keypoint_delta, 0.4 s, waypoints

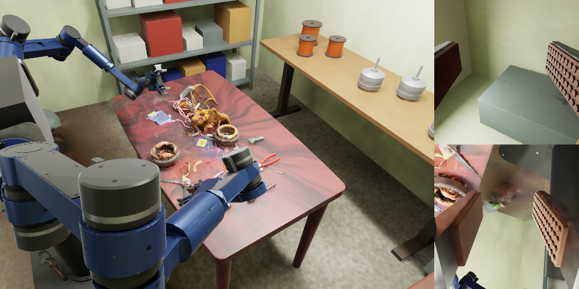R -97 714 566, -53 68 50, -57 15 -81, 38. L -203 565 1025, 52 -45 -72, 17 88 -44, 60. Camera 918, 0 66 75, 100 0 0

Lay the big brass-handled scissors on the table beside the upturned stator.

done
